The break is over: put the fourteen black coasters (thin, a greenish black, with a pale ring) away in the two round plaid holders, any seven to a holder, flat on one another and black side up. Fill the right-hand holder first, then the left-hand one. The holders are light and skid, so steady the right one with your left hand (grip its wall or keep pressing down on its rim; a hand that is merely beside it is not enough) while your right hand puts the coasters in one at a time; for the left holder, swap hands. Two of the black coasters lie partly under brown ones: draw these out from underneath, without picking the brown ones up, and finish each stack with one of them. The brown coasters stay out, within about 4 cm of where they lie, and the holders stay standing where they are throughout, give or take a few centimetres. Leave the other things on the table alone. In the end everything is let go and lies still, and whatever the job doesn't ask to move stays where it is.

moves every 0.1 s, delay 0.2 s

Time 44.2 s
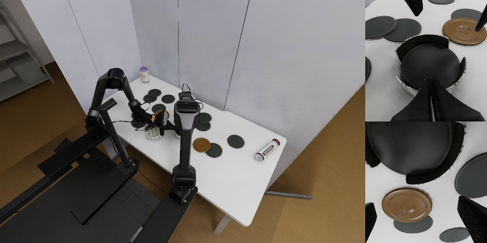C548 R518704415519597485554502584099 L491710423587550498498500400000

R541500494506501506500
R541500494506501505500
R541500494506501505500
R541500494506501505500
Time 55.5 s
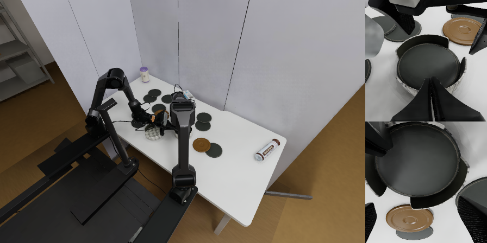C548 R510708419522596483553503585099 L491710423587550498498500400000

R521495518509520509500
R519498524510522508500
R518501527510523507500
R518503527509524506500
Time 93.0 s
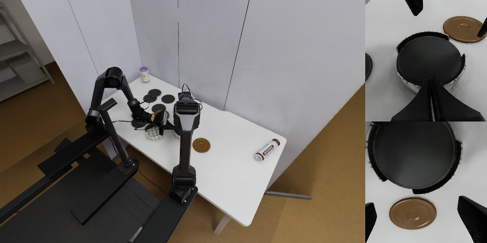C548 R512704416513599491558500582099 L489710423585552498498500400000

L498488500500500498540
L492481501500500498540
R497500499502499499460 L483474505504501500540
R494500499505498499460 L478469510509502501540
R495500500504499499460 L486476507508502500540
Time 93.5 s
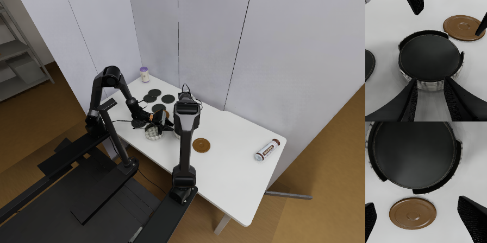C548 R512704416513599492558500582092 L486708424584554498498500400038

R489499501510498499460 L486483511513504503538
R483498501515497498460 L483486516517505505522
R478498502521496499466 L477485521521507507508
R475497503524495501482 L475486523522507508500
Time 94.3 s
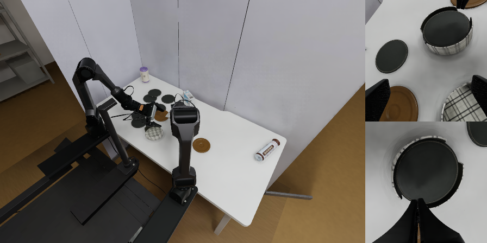C548 R502703414510597524553475581000 L469699435575566510485531406099

R469497504521496514500 L472492526519508513500
R467497503520496516500 L471494526518508514500
R467497503518496518500 L470497526515508516500
R466497502516497520500 L471499527514509517500
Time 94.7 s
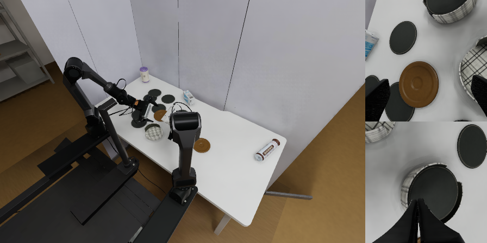C548 R493703414497589546554463575000 L458697443565574518470547417099

R466497501512498523500 L472501527512509518500
R465498501510497524500 L474501528511510518500
R467501499507498525500 L475503528507511519500
R469503498505498525500 L476505527504510520500
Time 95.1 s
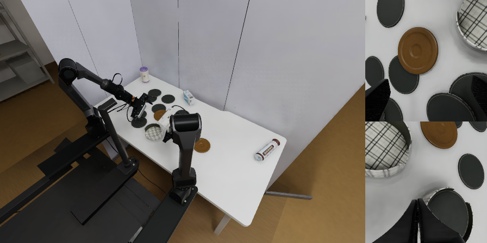C548 R483702414477577560561463570000 L445699451548585523452548427099

R471503498502498526500 L476508526500510520500
R471503497501498526500 L475512525497509520500
R472503497499498525500 L475513524495510520500
R476503496498498522500 L478512522493509517500
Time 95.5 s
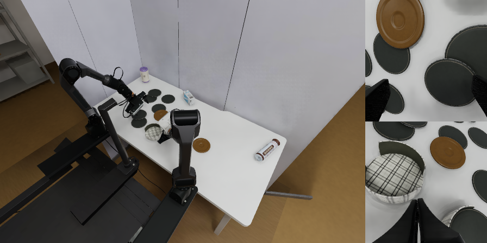C548 R474703414458564564569476569000 L435703459529593521434535433099

R482502497498498516500 L485509518494507512500
R487502497498498511500 L489507515495506509500
R490503497498498508500 L492506514495505507500
R492503497498499506500 L494505513495505506500
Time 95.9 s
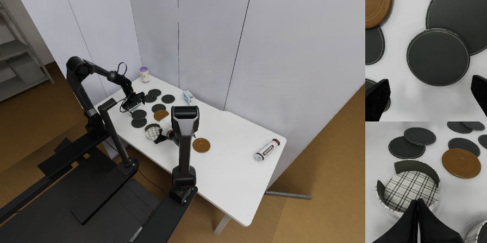C548 R467703414445554564572492569000 L426707465511599512424516437099

R493503497498499505500 L494504511495505505500
R494503497498499504500 L497503510496504503500
R495503497498499504500 L499502508498503502500
R495503497499498503500 L500501508498502501500
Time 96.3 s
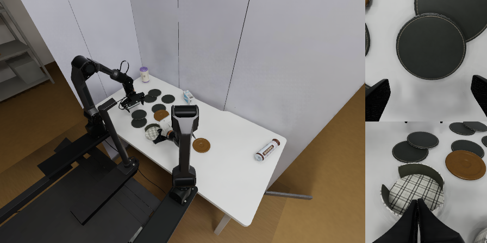C548 R466703413442551563572496569000 L422709468504600505420506440099

R496503497499498502500 L500501508498502501500
R496503497 L499502509498503502500
R497503497 L500502508498503502500
R497503497 L502501507
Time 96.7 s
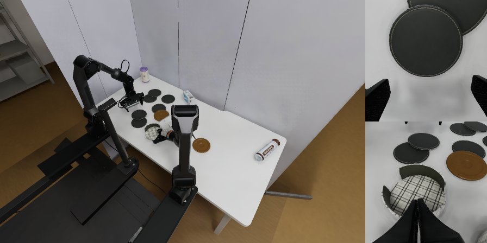C548 R466703413441550563572497569000 L420710469501600502419501441099

R497503497 L503500506
R496503497 L504499505
R496503497 L505498505
R497502498 L505498505
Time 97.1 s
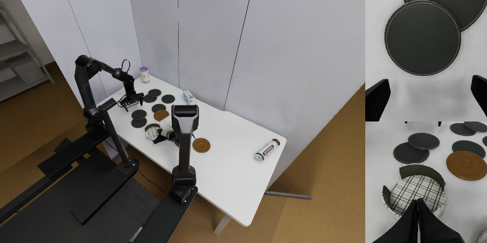C548 R466703413441550563572497569000 L419711470499600499419498442099

R497502498 L505499505
R497502498 L505499505
R497502498 L505499505
R497502498 L505499505
R497502498 L505499505
R497502498 L504499505
R497501498 L503499503
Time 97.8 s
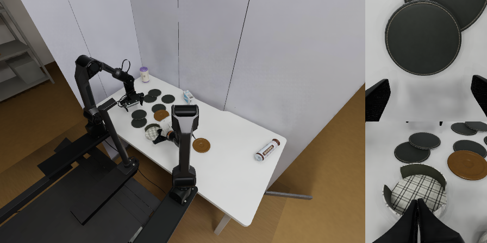C548 R465704413440550563572497570000 L419711470499600499418499442099

R498501499 L501499502
hold
hold
hold
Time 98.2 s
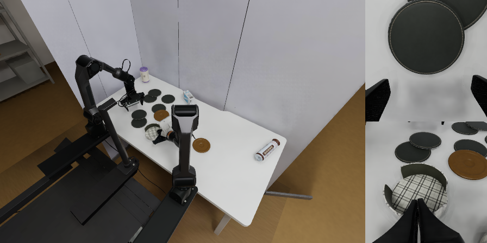C548 R465704413440550562571498570000 L420711471499600500418499443099

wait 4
R500504500 L501508500
R501509500 L501515500
R501511501500501501500 L502521501
R502511501 L501524501
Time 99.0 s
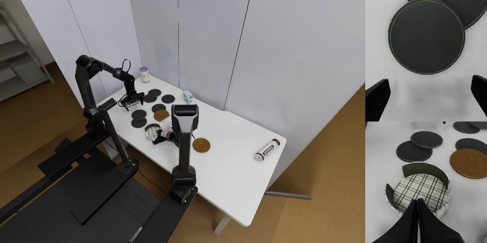C548 R465705412439550562571500570000 L420711471499600499418499443099

R503508502 L501521498
R504505503 L501516496
R503504503 L502510493
R503504503 L504507490
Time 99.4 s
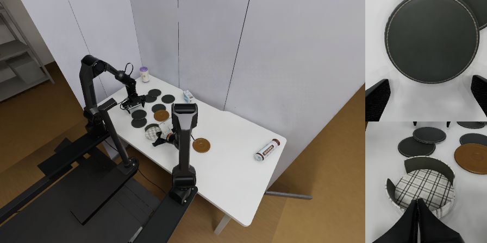C548 R464708412438550561571501571000 L421718472499600500418500443099

R503505503 L506505488
R503505503 L506505487
R503505503 L503505490
R504506502 L501506493
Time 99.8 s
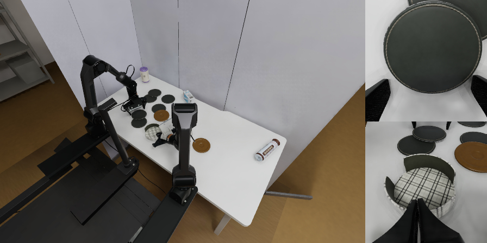C548 R464710412438549561571501571000 L422719469500600500418500443099

R504506502 L500505496500500500481
R505506502 L500504496500500500481
R505506502499501497500 L499503497500500500485
R505506501499501497500 L499503497500500500485
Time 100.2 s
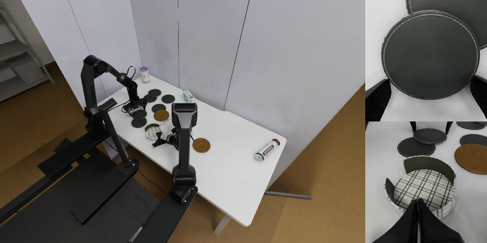C548 R464710412437548562571501571000 L423720468500600500418500443097

R505506501499501497500 L498503496500500500485
R505506501499501497500 L498496496
R505506502499501497500 L498488496
R505506502499501497500 L505478490501504501490
R504506501499501497500 L512469483502507501490
R504506501499501497500 L512475485502506501490
R504505501499501497500 L516479482503508502490
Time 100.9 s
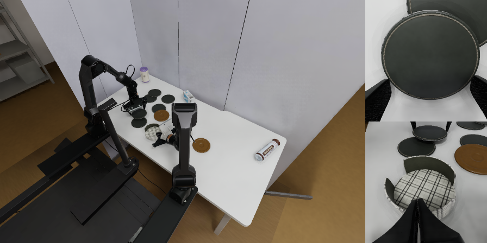C548 R464710412437548562571501571000 L424716466500600501417500445097

R504505501499501497500 L521482477503511502490
R505506501499501498500 L525482474504513502490
R504506501499501498500 L526482473505514502490
R504505501499501498500 L527482473506514502490
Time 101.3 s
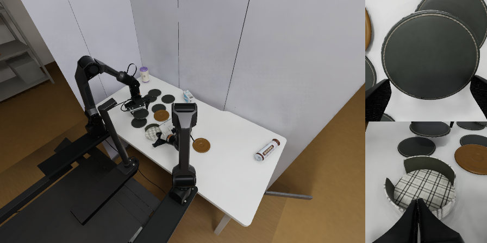C548 R464710412437548562570501571000 L430710460498600503410500456097

R504505501499501497500 L526483475506513501490
R504506501499501497500 L526485474507512501490
R504506501499501497500 L527486473509513501490
R505506501499501498500 L524489477509511501490
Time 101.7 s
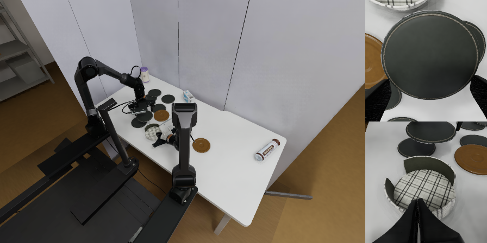C548 R464710412437547562570500571000 L440705451497600509404499472097

R505506501498502498500 L521494480510509502490
R504505501498502498500 L517498482510507502490
R504506501498501497500 L515499484509506502490
R504506501498501497500 L513499487508505501490
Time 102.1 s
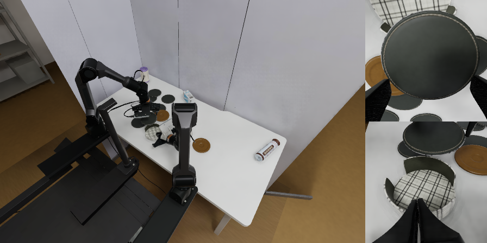C548 R464710412437547562570500571000 L448702443497598519401500485097

R505506501498502498500 L509499492506504501490
R505506501498502498500 L507500494505503500490
R504506501498501497500 L506500494505502500490
R504506501498501497500 L506500494505502500490
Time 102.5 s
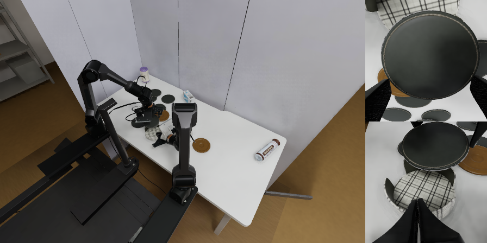C548 R464710412437547562570500571000 L452702439498596527400500492097

R505506501498502498500 L507500494505502500490
R505506501498502498500 L507501494505502500490
R504506501498501497500 L507501494505502500490
R504506501498501497500 L504500496504501500490
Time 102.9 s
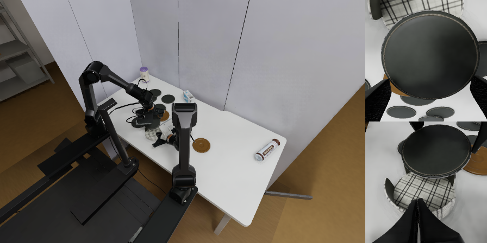C548 R464710412437547562570500571000 L454702437498595532400500495097

R504506501498502498500 L502499498
R505506501498502498500
R504506501498501497500
R504506501498501497500
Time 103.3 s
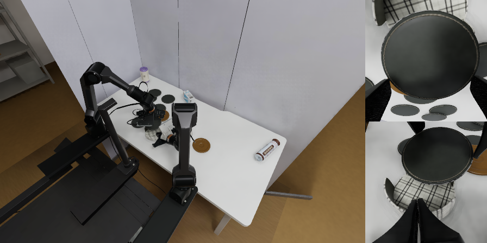C548 R464710412437547562570500571000 L455702436498594535400500496097

R504506501498502498500
R505506501498502498500
R504506501498501497500
R504506501498501497500
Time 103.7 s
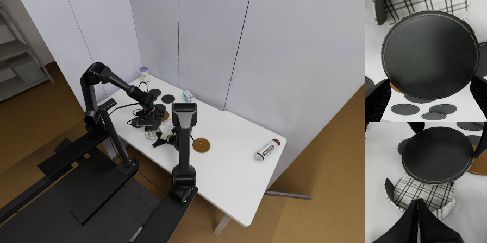C548 R464710412437547562570500571000 L455702436498594535400500496097

R504506501498502498500
R504506501498502498500
R504505501498501497500
R504506501498501497500
R505506501498502498500
R505504501498502498500 L501505497502502500490
R504503501498501497500 L502509494505504499490
R504503501498501497500 L502514490508506498490
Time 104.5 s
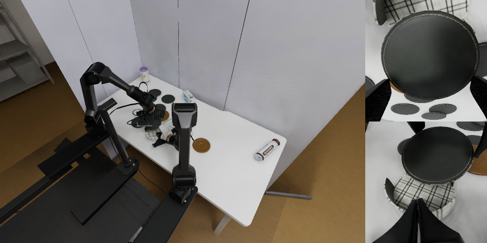C548 R464710412437547562570500571000 L455702436499593536400500496097

R505503501498502498500 L502518487509507498490
R504504501498502498500 L502517486506506498490
R504503501498501498500 L501515486503503499490
R504503501498501498500 L500510487
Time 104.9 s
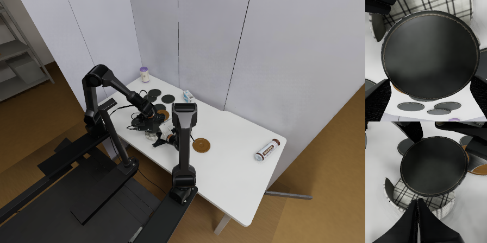C548 R464710412437547562570500571000 L456706433502590544400501503097

R504504501498501498500 L498507488
R504503501499502498500 L498505490
R504503501499502497500 L498504492
R504503501499501498500 L498503495
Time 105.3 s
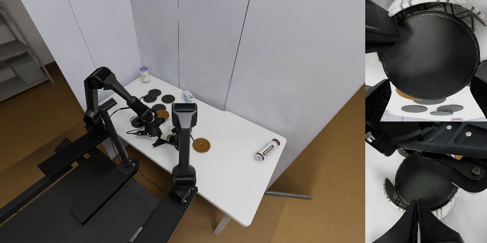C548 R464710412437547562570500571000 L457709429503589546400501504097

R504503501499501498500 L498502498
R504503501499501498500 L498502499499500500514
R504503501499501498500 L498502499
R504503501499501498500 L498502499
